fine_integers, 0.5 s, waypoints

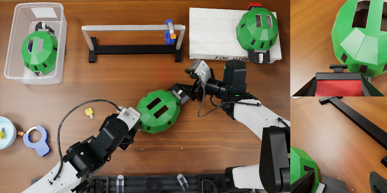R 352 -112 99, 47 74 -48, 83 -55 -4, 62. L 205 83 97, 61 -36 -70, -59 -80 -10, 45. Camera 30 32 894, 31 -1 -95, -2 -100 0
35180,-11181,9933,-20662,-10748,-11992,6180,20483,8303,9694,26115,-9139,11318,4550

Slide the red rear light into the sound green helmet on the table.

35181,-11181,9952,-20659,-10750,-11998,6252,18255,7031,6748,24229,-12488,10569,17
